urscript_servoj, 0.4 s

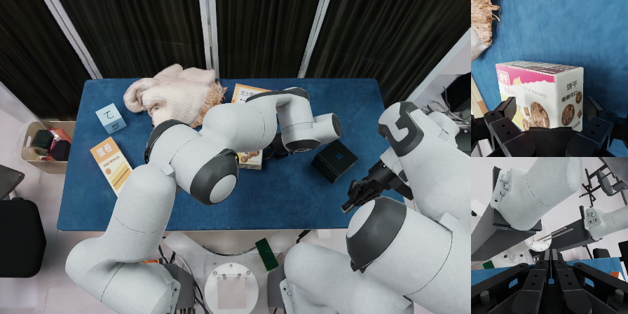R joints -22 -11 -14 -147 10 85 91, 197 -331 227, -50 61 -61, 11 74 66, 2. L joints -31 46 -22 -94 44 98 -108, 444 -90 44, 7 67 -74, -15 -73 -67, 85. Camera -43 -3 1177, 38 -1 -92, -1 -100 1
servoj([-0.3853, -0.1973, -0.2504, -2.5653, 0.1724, 1.4794, 1.5909]) # right
rq_move(250) # right
servoj([-0.5408, 0.8041, -0.3852, -1.6369, 0.7693, 1.7031, -1.8898]) # left
rq_move(1) # left

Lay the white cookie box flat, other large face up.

rq_move(255) # right
servoj([-0.5887, 0.7689, -0.3956, -1.5492, 0.7580, 1.6103, -1.8788]) # left
rq_move(0) # left
